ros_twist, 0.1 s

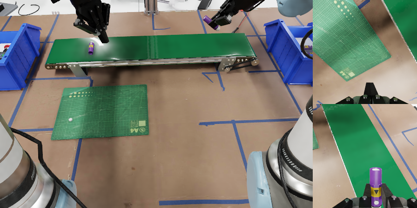R 578 -204 205, 34 47 -81, 91 -40 15, 18. L 466 145 226, -20 -29 -94, 82 -57 0, 0. Camera -131 18 631, 65 -2 -76, -5 -100 -1

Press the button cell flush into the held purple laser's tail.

right_twist: {linear: {x: 0.094, y: -0.282, z: 0.000}, angular: {x: -0.46, y: 0.18, z: 0.22}}
right_gripper: {position: 0.000}
left_twist: {linear: {x: -0.129, y: 0.125, z: -0.082}, angular: {x: 0.29, y: -0.22, z: 0.02}}
left_gripper: {position: 0.000}
